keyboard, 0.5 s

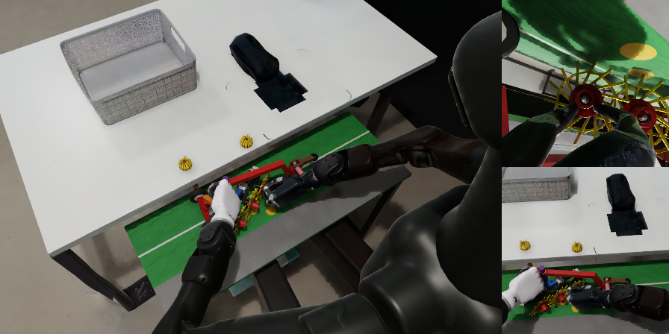R 41 956 549, -69 49 53, -46 28 -85, 16, tips 0 92 166, -1 129 182, -14 93 121, -32 100 124, -51 106 119. L -98 917 479, -55 72 42, 60 -1 80, 14, tips -3 103 162, -4 144 167, 12 111 112, 28 109 113, 48 110 110. Camera 882, 0 84 55, 100 0 0

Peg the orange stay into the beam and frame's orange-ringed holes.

R> x16 L> d8 r16 s5 z5
